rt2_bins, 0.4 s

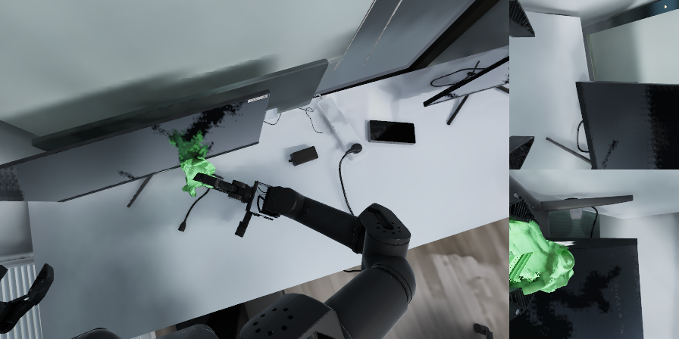R 377 -104 125, 56 82 9, -5 -7 100, 64. L 271 336 197, 80 -21 -56, -25 -97 1, 108. Camera 198 -231 871, 20 -7 -98, -28 -96 1

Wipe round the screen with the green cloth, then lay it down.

0 129 109 128 128 128 128 196 128 128 128 128 128 128 0
